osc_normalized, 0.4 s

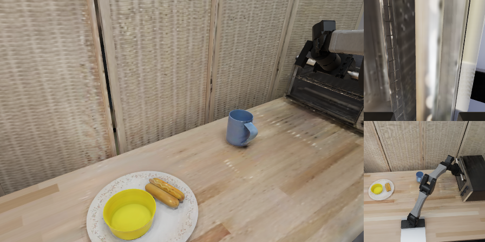R 353 -463 202, 1 -87 -50, 2 -50 87, 18. Camera -2 468 497, 71 -48 -52, -55 -84 2

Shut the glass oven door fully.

[0.020, 0.004, -0.008, 0.012, -0.008, 0.015, 0.13]
